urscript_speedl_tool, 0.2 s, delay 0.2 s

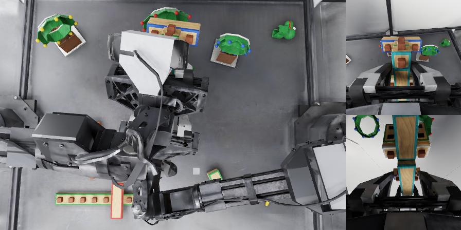R -9 484 81, 18 18 97, -98 6 17, 51. L -6 416 138, 17 63 76, 98 -7 -16, 31. Camera 712, 1 100 9, 100 -1 0

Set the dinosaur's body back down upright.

speedl(in_tool([0.005, 0.001, -0.037, -0.18, 0.20, -0.31]), a=5) # right
rq_move(22) # right
speedl(in_tool([0.040, -0.050, -0.011, -0.03, 0.01, -0.02]), a=5) # left
rq_move(255) # left
